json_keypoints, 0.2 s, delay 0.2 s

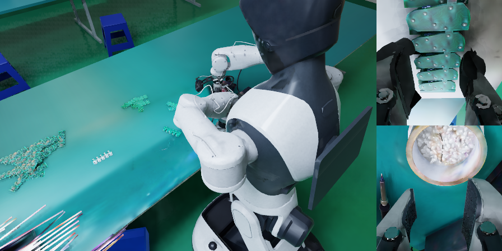R 476 -257 106, 0 0 -100, 77 -64 0, 40. L 278 -102 19, -2 13 -99, -99 -12 0, 35. Camera -174 501 999, 50 -42 -76, -65 -76 0
{"right": {"points": [476.2, -256.7, 226.2, 452.6, -237.6, 106.3, 498.6, -276.1, 106.2]}, "left": {"points": [280.9, -118.0, 137.8, 251.1, -105.2, 19.0, 305.6, -98.7, 18.7]}}

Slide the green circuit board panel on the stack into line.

{"right": {"points": [476.3, -256.6, 226.2, 452.4, -237.7, 106.3, 498.8, -276.3, 106.1]}, "left": {"points": [280.6, -117.8, 149.2, 256.7, -104.3, 30.4, 299.6, -99.1, 30.2]}}
